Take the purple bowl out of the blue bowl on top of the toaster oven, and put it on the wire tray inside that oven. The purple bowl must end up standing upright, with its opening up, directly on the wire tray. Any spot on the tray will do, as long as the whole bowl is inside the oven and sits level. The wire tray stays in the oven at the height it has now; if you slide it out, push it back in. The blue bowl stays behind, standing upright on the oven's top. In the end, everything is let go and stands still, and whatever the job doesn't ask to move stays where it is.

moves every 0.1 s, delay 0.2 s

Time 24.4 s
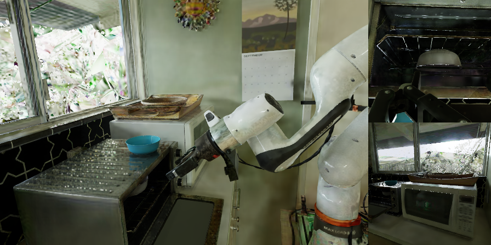C513 R485569407422559519476500403088e633489382

hold
hold
hold
hold
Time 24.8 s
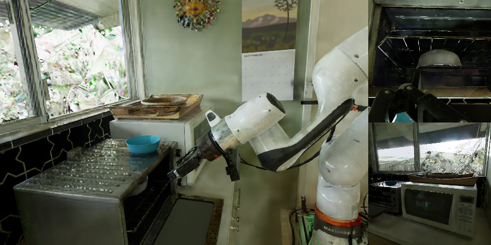C513 R486569407422559520475500403088e634489382

hold
hold
hold
hold
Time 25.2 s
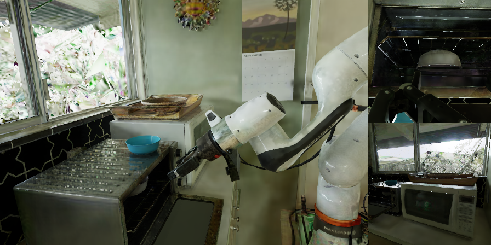C513 R486569407422559520475500403088e634489382

hold
hold
hold
hold
